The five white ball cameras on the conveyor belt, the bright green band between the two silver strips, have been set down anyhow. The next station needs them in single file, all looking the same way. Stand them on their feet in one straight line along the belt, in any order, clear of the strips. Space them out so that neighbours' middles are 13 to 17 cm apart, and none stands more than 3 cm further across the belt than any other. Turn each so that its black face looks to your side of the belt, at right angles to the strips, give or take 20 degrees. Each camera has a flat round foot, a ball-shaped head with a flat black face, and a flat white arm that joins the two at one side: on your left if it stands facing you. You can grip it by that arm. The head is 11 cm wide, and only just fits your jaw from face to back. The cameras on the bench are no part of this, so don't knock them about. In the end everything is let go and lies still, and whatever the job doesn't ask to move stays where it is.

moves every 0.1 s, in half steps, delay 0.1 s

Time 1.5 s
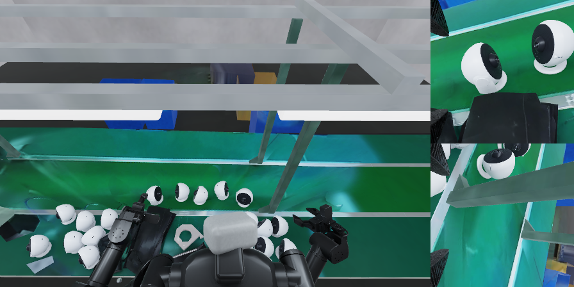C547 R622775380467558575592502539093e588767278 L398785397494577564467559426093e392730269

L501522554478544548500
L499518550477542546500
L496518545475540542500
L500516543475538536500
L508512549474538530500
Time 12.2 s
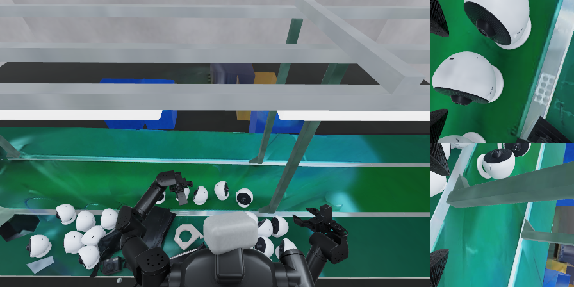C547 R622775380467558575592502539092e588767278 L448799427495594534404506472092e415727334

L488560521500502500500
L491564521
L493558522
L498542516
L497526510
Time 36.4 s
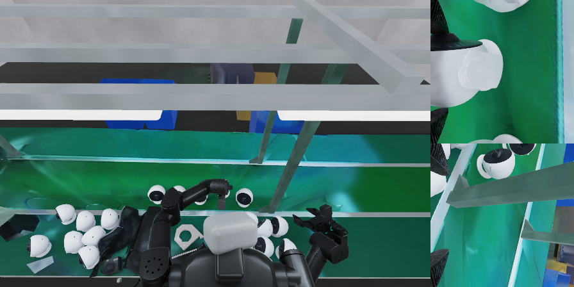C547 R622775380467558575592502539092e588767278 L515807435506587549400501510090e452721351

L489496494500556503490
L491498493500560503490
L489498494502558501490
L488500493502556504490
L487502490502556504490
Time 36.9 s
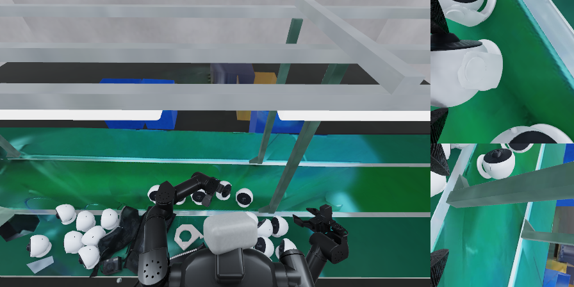C547 R622775380467558575592502539092e588767278 L516806433531586540420501560090e446713353

L490502490500556503490
L489502494500556503490
L489502494500556503490
L493508492502556501490e514508501
L491514493502556501490e524522498
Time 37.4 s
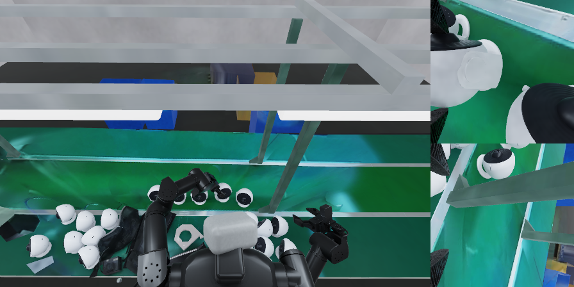C547 R622775380467558575592502539092e588767278 L516806430547587519463500593090e448709354

L492532494500536500490
L492548497500518503490
L494544495499508502490
L495532496
L494518501
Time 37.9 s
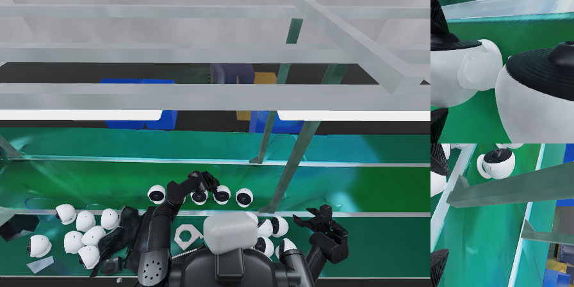C547 R622775380467558575592502539092e588767278 L515813429550586510481500598090e454715354

L496510499
L497506498
L497504498
L497504498
L496504499
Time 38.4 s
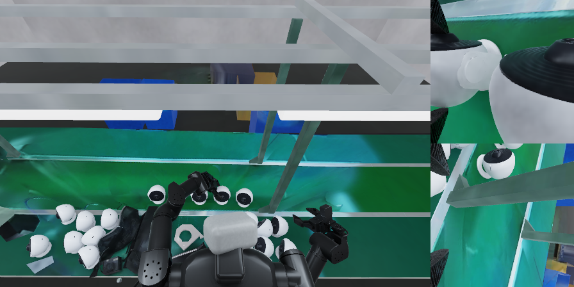C547 R622775380467558575592502539092e588767278 L516813429550586509481500598090e455716353

L494504501
L494504501
L496504499
L497504498
L497504498
L496504499
L494504501
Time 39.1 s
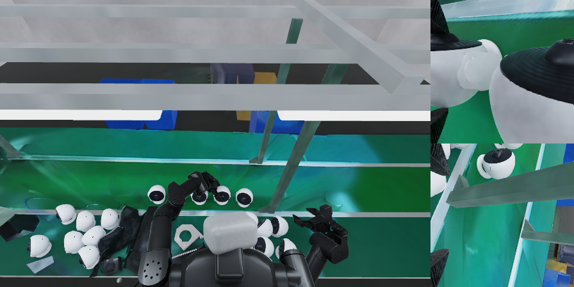C547 R622775380467558575592502539092e588767278 L516813429550586509481500598090e455716353

L494504501
L496504499
L497504498
L497504498
L497504498
L496504499
L496504499
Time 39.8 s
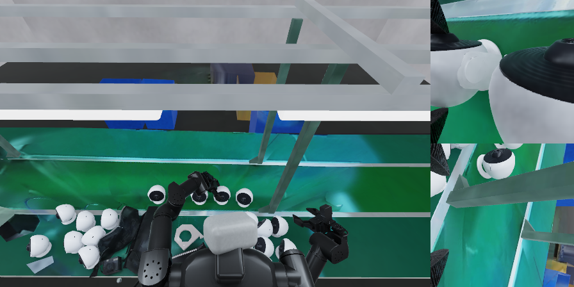C547 R622775380467558575592502539092e588767278 L515813429549586510481500598090e455716353

L496504499
L496504499
L496504499
L496504499
L496504499
L496504499499500502514
L496502499
R483498499502498497500e510496470
R466494499504496495500e506494456
R428490492506492489500 L493488499
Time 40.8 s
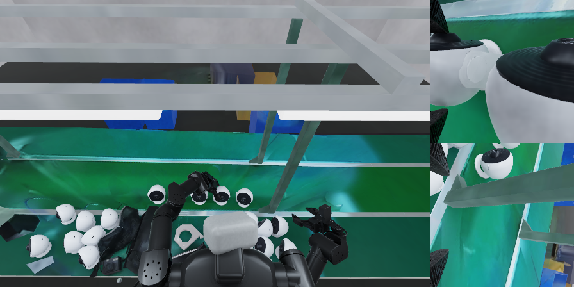C547 R619775381467557575592500540092e587767273 L515814429549587509481500598092e453714353

R399484493511490486500 L484474498
R376482490514488485500e449494428 L462440496
R370480488514488485500e464484416 L448414492
R363482485512486484500 L426414481508498506500
R360482488512486484500 L416430468514496511500e375436472
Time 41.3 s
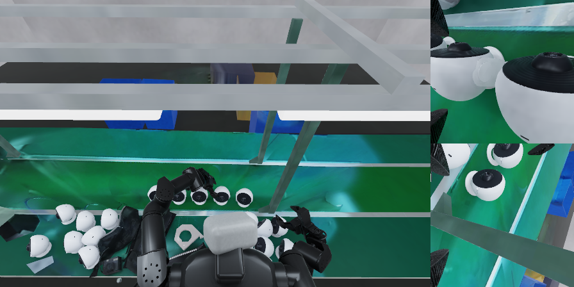C547 R591769379469552579587481546092e580765260 L505799427547587512480498598092e438705352

R366488497507486481500e514476445 L405454447518496519500e376448457
R368494504504484478500 L404466444522494520500
R394514532492478474500 L405470437524494524500
R420536557479478471500e626518661 L395474434526492528500
R452540584476478466500e624502715 L397472430528494526500
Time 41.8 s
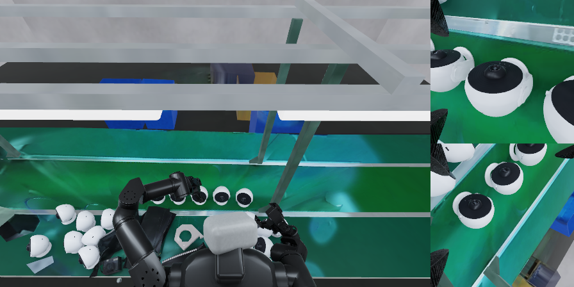C547 R566773384472563573575467557092e589762266 L479790414527590534477472593092e411693341

R467544591471476465500 L394474431528492526500
R481548597467478467500 L391474431528492529500
R488548600467478467500 L395474429528492529500
R494548599469478468500e482450651 L395474429529492528500
R493550594466478471500e460450631 L395476429529492528500e449528428
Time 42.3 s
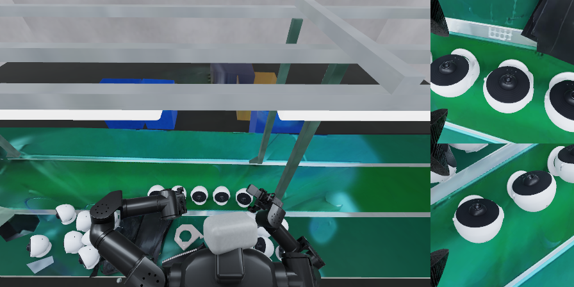C547 R560787406481587545550470581092e603754312 L451783398500580559481442579092e395691325

R493546581469482478500 L406480435526492525500e460532434
R496536573473484482500 L418484442523492523500
R496524550481488488500 L443492456516494515500
R498514532489494491500 L463498469508496509500
R499506514494498495500e496478525 L481502483504498505500
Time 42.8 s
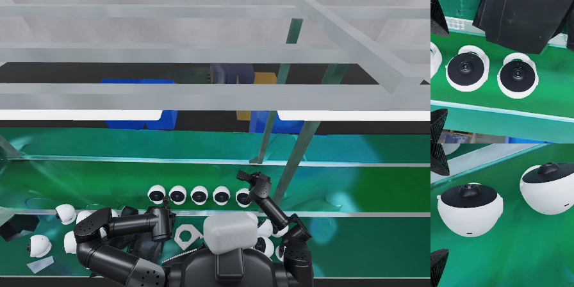C547 R559796421490597523536482592092e595745332 L433778387483566573488425565092e388696312

R498502503e505484514 L493504492
R503498502 L496504495
L498504496
L498502496
hold
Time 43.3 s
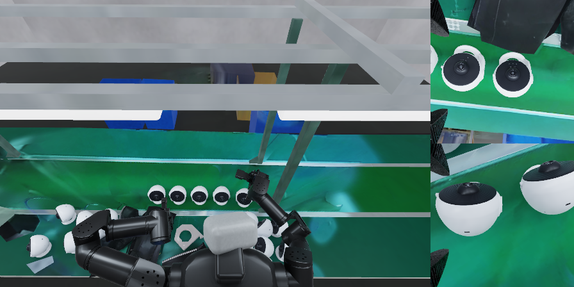C547 R558796421490597522535483592092e594743335 L432778386482566573489425565092e387696311

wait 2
R496508502
R493518502
R486542505499496502500
R482562507
R487568507
R489562507
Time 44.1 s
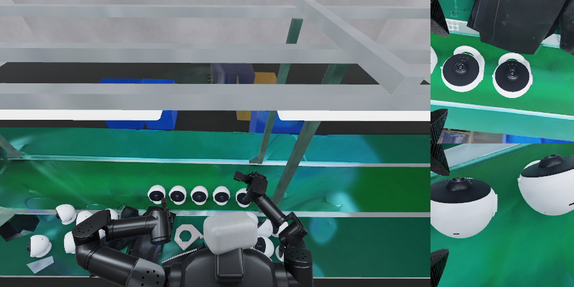C547 R555806424490597522534482592092e591745334 L432778386482566573489425565092e387696311

R495546504
R496530502
R497514500
R498506499
hold
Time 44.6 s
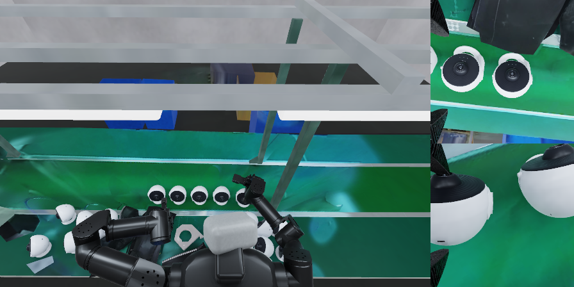C547 R555813425490597522534483592092e588746334 L432778386482566573489425565092e387696311

hold
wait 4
R500500500500500500475
R500500500500500500475
R500500500500500500478
R500500500501500498481
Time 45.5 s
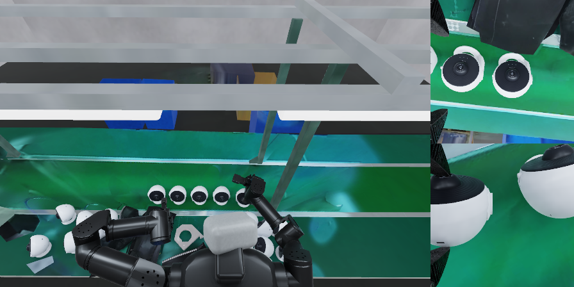C547 R555813425489597522534483592087e588746334 L432778386482566573489425565092e387696311

R500490500501500498481
R500480500500500500481
R500462500
R502448507
R499462507
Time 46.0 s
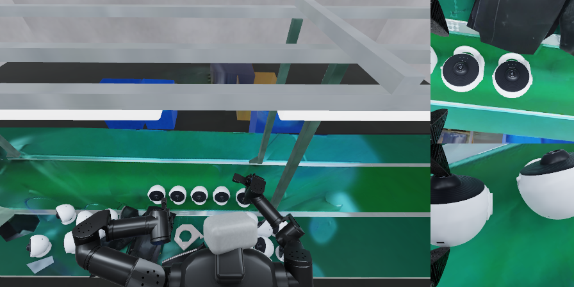C547 R555808424489597521534484593087e588746335 L432778386482566573489425565092e387696311

R501482506
R502496501
R502496501
R500496503
R500496503
R499496502
R499496502
R500496503
R500494503
R500494503
R500496503
R500496500
R500496500
R499496502
R500496503
R502496501
R502496501
R500496503
R500496503
R502496501
R499496502
R499496502
R500496503
R500494503
R496494505501490498490
R493492509501482498490
R488492516500464500490
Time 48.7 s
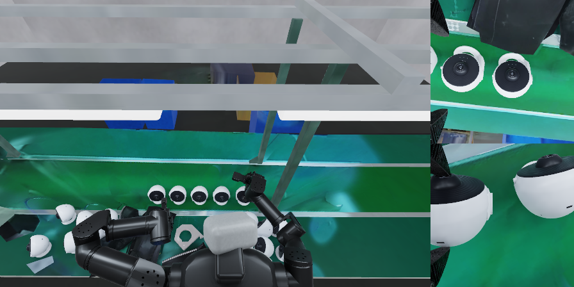C547 R553806425488597521528483595087e590744336 L432778386482566573489425565092e387696311

R483494525500450500490
R493512522503464500490
R501532516501482498490
R502536504498492499490
R500524503
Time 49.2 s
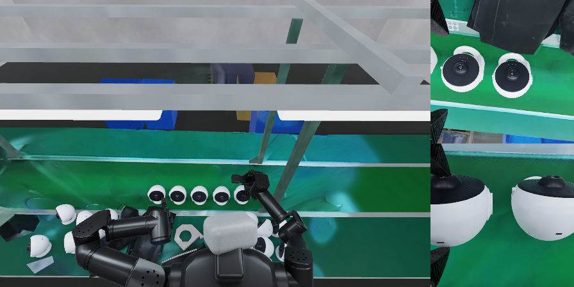C547 R551811428483597517501483599087e591741338 L432778386482566573489425565092e387696311

R499508502
hold
hold
R499496502
R499496502
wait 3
R500498503500500500514
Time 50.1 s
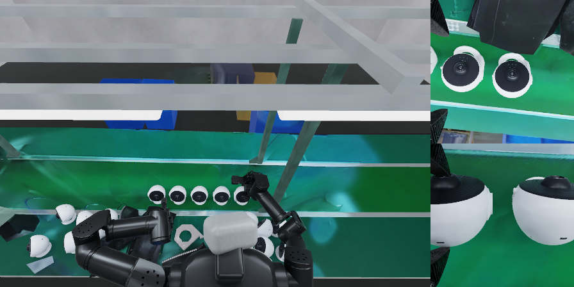C547 R551812429483597517501483599087e590742338 L432778386482566573489425565092e387696311

R502498501500500500505
R500500500500500500505
hold
R504488495
R506472492
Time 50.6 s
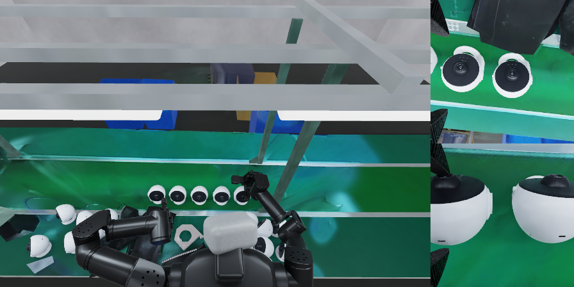C547 R550811429483597517500483598091e592741338 L432778386482566573489425565092e387696311

R514434485
R520406480
R521404463515502497500
R519416446525502494500
R509444416529500492500
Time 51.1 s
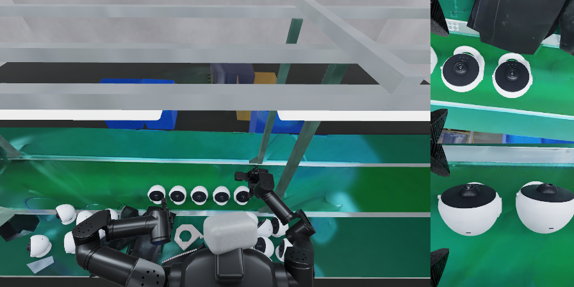C547 R555790421486596526502474597091e602741332 L432778386482566573489425565092e387696311

R511454410536502490500
R507466406536500490500e568510421
R505470412535500491500e558502431
R503480437523500493500
R500492454512498497500
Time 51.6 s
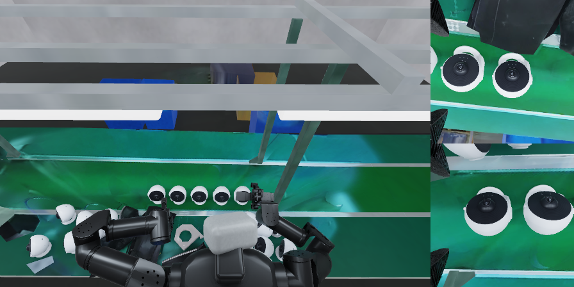C547 R558779403494584555502445584091e616743317 L432778386482566573489425565092e387696311

R502498478
R500504490
R501506498
R501504498
R501504498
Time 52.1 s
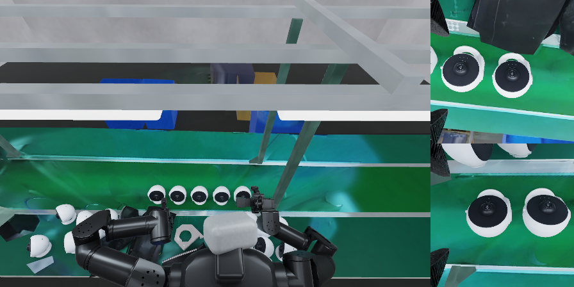C547 R558778401494582557501443582091e619744313 L432778386482566573489425565092e387696311

R501504498
R501504498
R501504498
R501504498
hold
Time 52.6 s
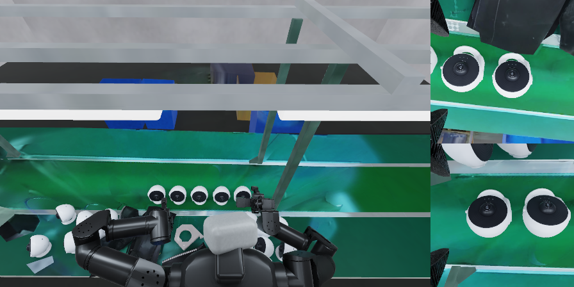C547 R559778400494582557501443582091e619744313 L432778386482566573489425565092e387696311

hold
hold
hold
hold
hold
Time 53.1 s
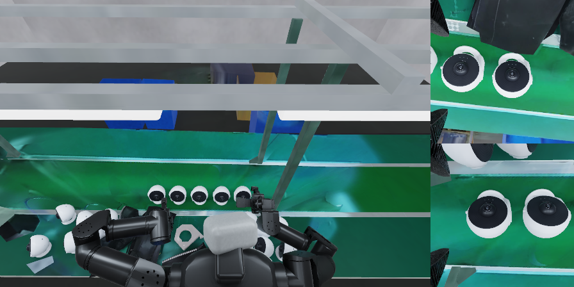C547 R559778400494582556501444583091e619744313 L432778386482566573489425565092e387696311

done
